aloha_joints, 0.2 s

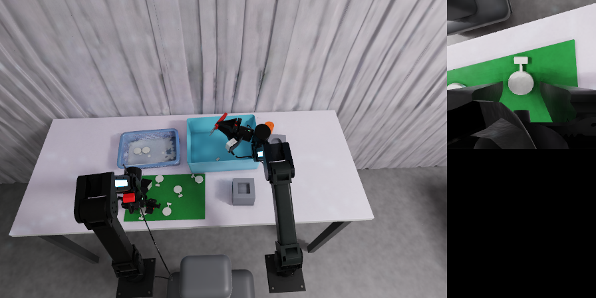R joints 4 151 92 78 -66 -74, 545 -43 205, 30 94 14, 8 12 -99, 26. L joints 5 106 43 -27 -2 20, 253 280 21, 0 1 -100, 24 97 0, 51. Camera -165 -30 1096, 55 -3 -83, -3 -100 1
[0.093, 1.851, 0.748, -0.480, -0.031, 0.345, 0.61, 0.071, 2.640, 1.600, 1.363, -1.147, -1.299, 0.31]

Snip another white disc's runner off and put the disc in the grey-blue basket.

[0.093, 1.880, 0.742, -0.442, -0.031, 0.347, 0.62, 0.071, 2.640, 1.600, 1.363, -1.147, -1.299, 0.30]
